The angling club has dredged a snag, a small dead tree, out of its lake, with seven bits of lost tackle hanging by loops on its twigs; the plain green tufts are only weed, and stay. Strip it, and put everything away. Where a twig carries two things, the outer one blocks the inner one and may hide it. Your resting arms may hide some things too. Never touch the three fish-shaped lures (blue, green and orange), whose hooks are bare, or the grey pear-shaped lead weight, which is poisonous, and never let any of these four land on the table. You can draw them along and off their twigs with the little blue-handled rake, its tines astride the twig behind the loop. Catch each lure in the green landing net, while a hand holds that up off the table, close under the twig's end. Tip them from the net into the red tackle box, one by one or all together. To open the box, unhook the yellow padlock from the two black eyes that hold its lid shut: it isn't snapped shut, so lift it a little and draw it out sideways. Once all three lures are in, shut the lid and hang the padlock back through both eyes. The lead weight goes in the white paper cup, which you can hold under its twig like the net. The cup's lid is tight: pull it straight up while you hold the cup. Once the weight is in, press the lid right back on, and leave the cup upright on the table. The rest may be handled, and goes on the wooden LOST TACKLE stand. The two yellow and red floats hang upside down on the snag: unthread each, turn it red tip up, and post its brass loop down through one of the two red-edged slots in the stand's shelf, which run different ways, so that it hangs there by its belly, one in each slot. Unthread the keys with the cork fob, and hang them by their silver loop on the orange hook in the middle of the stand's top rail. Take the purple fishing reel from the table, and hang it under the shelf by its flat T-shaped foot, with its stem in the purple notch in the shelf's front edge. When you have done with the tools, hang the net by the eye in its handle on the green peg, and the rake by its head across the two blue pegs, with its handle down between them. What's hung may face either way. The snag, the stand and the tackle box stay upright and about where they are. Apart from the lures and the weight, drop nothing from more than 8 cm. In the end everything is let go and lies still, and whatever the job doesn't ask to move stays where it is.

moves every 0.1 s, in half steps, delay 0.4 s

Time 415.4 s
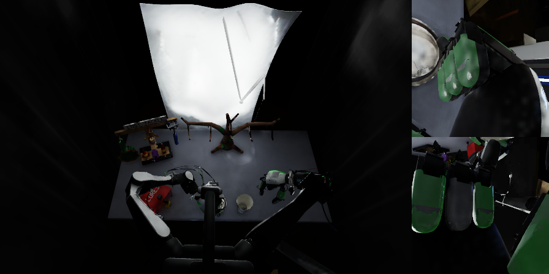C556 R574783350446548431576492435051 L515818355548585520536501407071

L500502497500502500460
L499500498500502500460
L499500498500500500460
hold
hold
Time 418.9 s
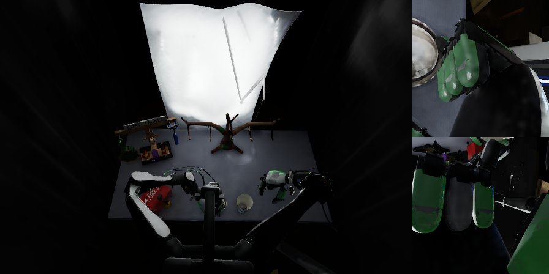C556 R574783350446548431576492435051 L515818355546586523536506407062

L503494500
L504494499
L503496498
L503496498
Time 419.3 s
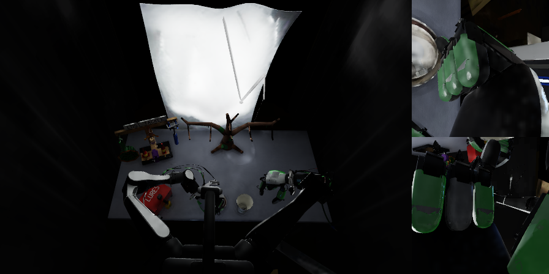C556 R574783350446548431576492435051 L515813355546586524536507407062

L503496498
L503494498
L504494499
L503496500
L503496500
L503496500
L503496500
L503496500
L503496500
L503496500
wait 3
L508464501499496498490
L517428502498494497490
L526404501498494494490
L525402496498492494490
L527406490498494497490
L531406484
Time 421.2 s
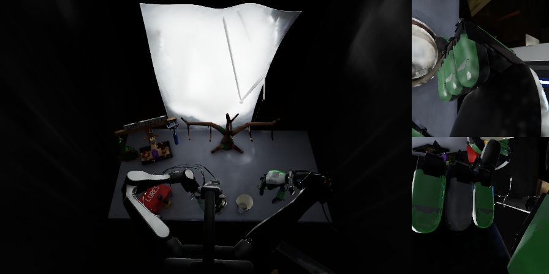C556 R574783350446548431576492435051 L516809355545586524537506407062

L552420479503500500490
L566436475505504504490
L579464478507504502490
L580482477509504498490
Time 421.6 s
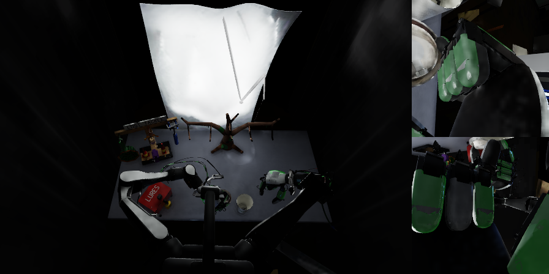C556 R574783350446548431576492435051 L521791354545586523542502409062

L570498480507502500490
L544500485
L536498488500500497490
L532500493
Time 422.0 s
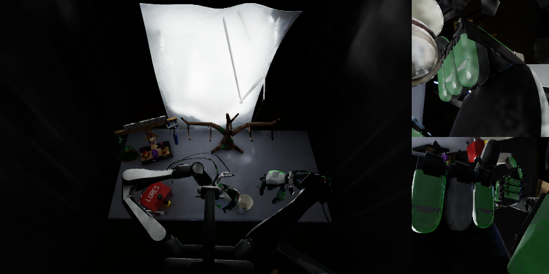C556 R574783350446548431576492435051 L532781351543587525542505410062

L532502493500496497490
L528502491
L522502493
L520504493500500497490
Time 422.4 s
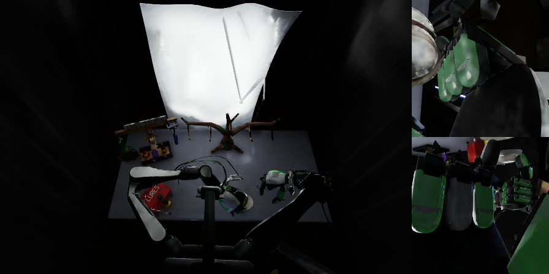C556 R574783350446548431576492435051 L540781349543586526542507409062

L518504494
L516504495500498500490
L516502495500498500490
L512502496
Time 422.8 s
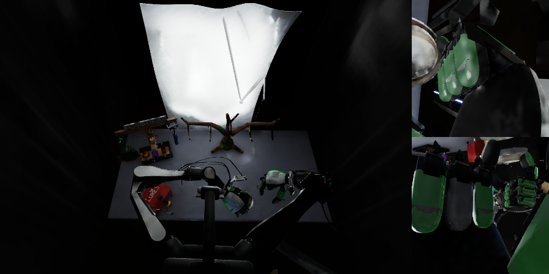C556 R574783350446548431576492435051 L545780348544585527543506410062

L506502498
hold
hold
hold
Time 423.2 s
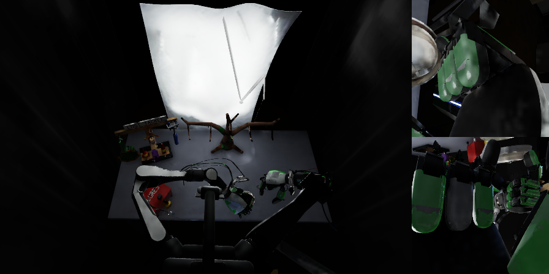C556 R574783350446548431576492435051 L548781347545585528544506411062

L500508500
L496512501
L496510501
L497512500
L498514501
L498512501
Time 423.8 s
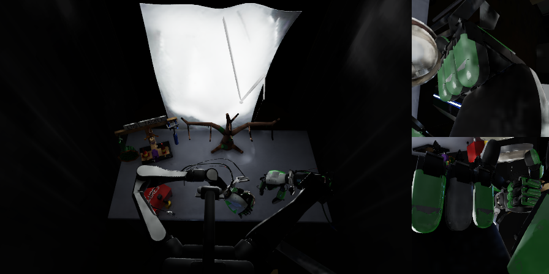C556 R574783350446548431576492435051 L548781347545585528545506411062

L498506501
hold
hold
hold
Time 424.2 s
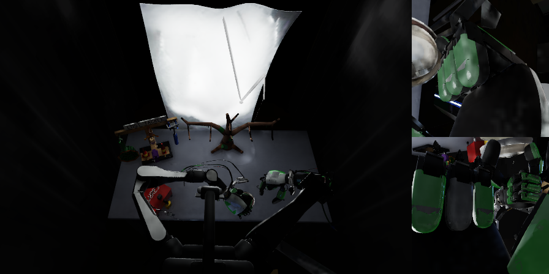C556 R574783350446548431576492435051 L548784347545585528544506411062

L502504499
L502508499
L502512499
L500514500
L500514500
L500514500
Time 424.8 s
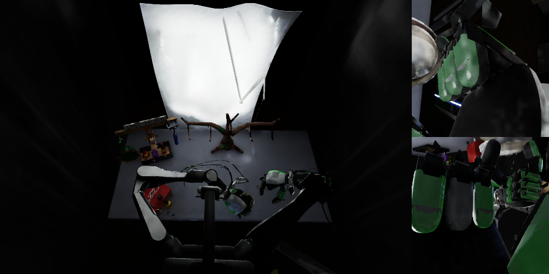C556 R574783350446548431576492435051 L548784347545585528545506411062

L500510500
L499504498
hold
hold
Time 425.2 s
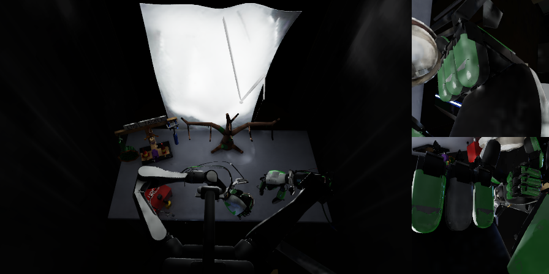C556 R574783350446548431576492435051 L548787347545585528544506411062

hold
L498504501
L497510502
L496512501500500503490
L494514499
L493516500
L493520500501500504490
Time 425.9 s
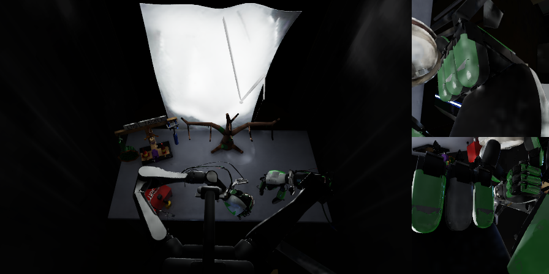C556 R574783350446548431576492435051 L548787347545585528544506411062

L491522502500498507490
L488526501500500507490
L490524500
L490522500
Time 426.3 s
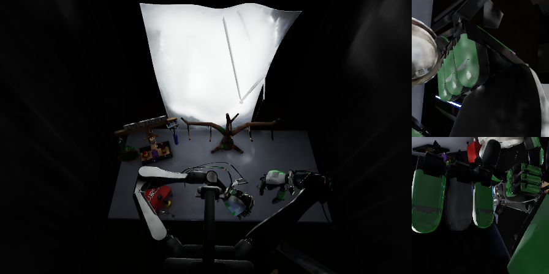C556 R574783350446548431576492435051 L548788347545585528545506411062

L491516502
L491516502
L491516502
L491516502
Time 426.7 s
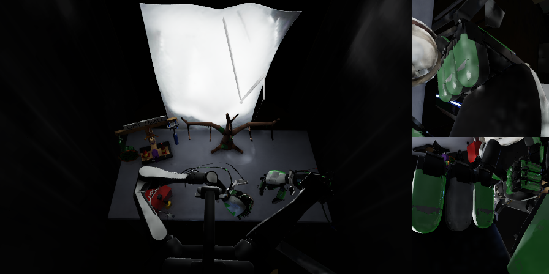C556 R574783350446548431576492435051 L548789347544585528545507411062

L491516502
L491516502
L491514502
L493514500
L493514500
L493514500
L491518502
L488520501
L487522502500498507490
L486526501499498508490
L486524501500500507490
L486524501500500507490
L487524500500500507490
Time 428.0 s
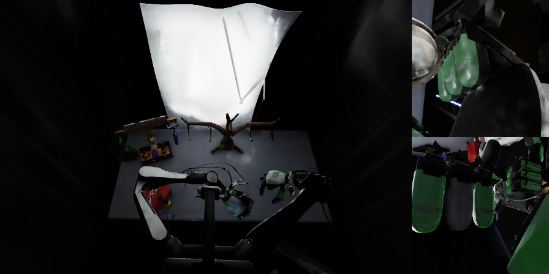C556 R574783350446548431576492435051 L548789347545585528545506411062

L487524500500500507490
L487524500500500507490
L487524500500500507490
L486524501500500507490
L486524501500500507490
L487524500500500507490
L487524500500500507490
L487524500500500507490
L486524501500500507490
L490516500499500506490
L494510499500500503490
L499504498500500500490
L503498498
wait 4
L500498500500500497490
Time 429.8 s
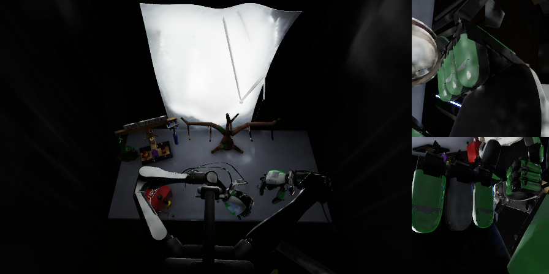C556 R574783350446548431576492435051 L548789347544585528545506411062

L502496499
L502496499
hold
hold
hold
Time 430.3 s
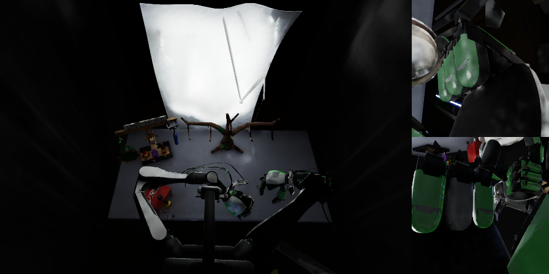C556 R574783350446548431576492435051 L548789347544585529545507411062

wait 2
L502498499499500498519
L500498500500500500519
L500498500500500500515
L500498500500500500509
L500498500500500500507
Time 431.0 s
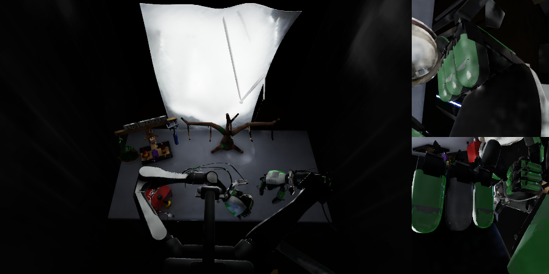C556 R574783350446548431576492435051 L548789347545585529545507411062

L501498502502500499506
L501496502502500499505
L501498502500500500505
L501498502499500498505
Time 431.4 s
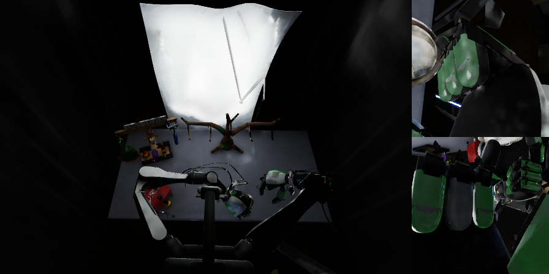C556 R574783350446548431576492435051 L548789347544585528545506411068

L501496502500500497505
L500498500502502499505
L500498500500500500505
L501498502500500500505
L501496502500500500505
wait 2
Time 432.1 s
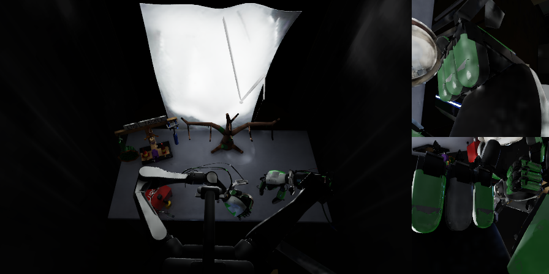C556 R574783350446548431576492435051 L548789347544585528545506411069

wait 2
L502476499
L502456499
L491440494
L480436487
L468434477
L461430474
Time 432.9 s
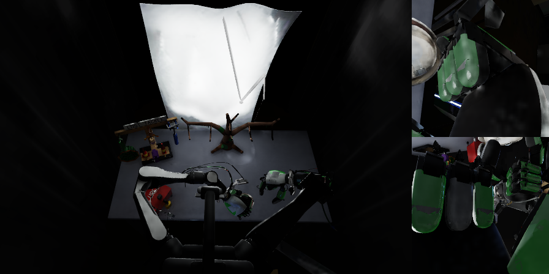C556 R574783350446548431576492435051 L548787347543586528546506411070

L471456484
L488482497
L495498504
hold
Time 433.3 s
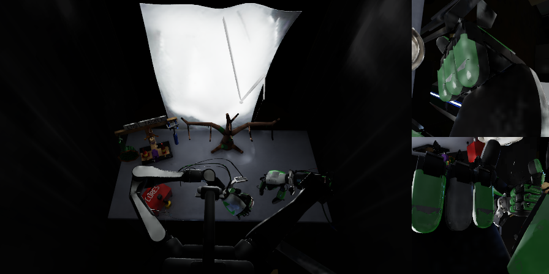C556 R574783350446548431576492435051 L544775344544586528546506411070

hold
hold
hold
hold
